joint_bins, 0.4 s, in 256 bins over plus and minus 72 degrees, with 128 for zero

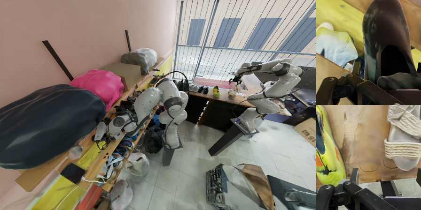R joints -79 18 60 -116 -19 124 -151, 539 -693 216, 0 0 -100, -64 -77 0, 89. L joints 3 -13 89 -142 -32 174 -146, -18 1071 223, 23 55 -80, 97 -6 24, 88. Camera -481 698 968, 72 -13 -69, -18 -98 0

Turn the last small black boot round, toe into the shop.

128 128 128 128 128 128 128 255 128 129 128 128 126 128 130 254
